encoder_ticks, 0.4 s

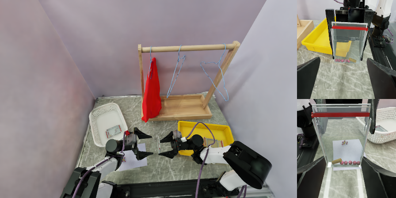R joints 37 92 23 78 -52 7, 193 18 183, 0 100 9, 100 0 0, 66. L joints -16 77 17 78 71 -19, 200 75 217, 4 -99 11, -100 -3 2, 86. Camera -53 73 893, 66 -1 -75, -5 -100 -3
2474,3097,2305,2939,1457,2131,66,1860,2923,2243,2935,2854,1837,86

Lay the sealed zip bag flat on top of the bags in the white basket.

2475,3091,2308,2926,1459,2134,54,1859,2920,2233,2962,2859,1817,86
